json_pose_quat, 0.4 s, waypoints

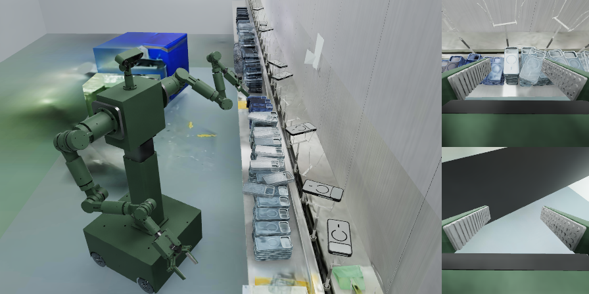R 676 -413 -29, 75 0 -66, 0 -100 0, 85. L 376 742 322, 63 34 -70, 47 -88 0, 85. Base. Head 0 28. Camera 1309 -1241 1293, -42 73 -54, 87 50 0
{"right": {"position": [0.676, -0.413, -0.029], "rotation": [0.001, -0.912, 0.003, -0.410], "gripper": 0.085}, "left": {"position": [0.376, 0.742, 0.322], "rotation": [0.097, -0.893, -0.224, -0.378], "gripper": 0.085}, "base": [0.000, 0.000, 0.000], "head": [0.000, 0.492]}

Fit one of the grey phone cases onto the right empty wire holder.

{"right": {"position": [0.676, -0.413, -0.028]}, "base": [0.020, 0.000, -0.036]}
